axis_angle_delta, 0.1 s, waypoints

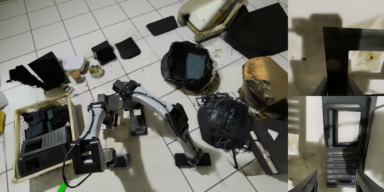R 277 110 133, 6 4 -100, 13 -99 -3, 44. L 195 247 75, -2 -2 -100, 100 2 -2, 21. Camera -85 28 963, 47 1 -88, -1 -100 -2

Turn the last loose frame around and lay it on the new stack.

right position: -0.1 -5.2 1.8; rotation: -0.75 -0.64 -0.17 3.3; gripper: 4.5
left position: 2.2 -1.3 0.8; rotation: 0.03 -0.04 -1.00 23.0; gripper: 0.7
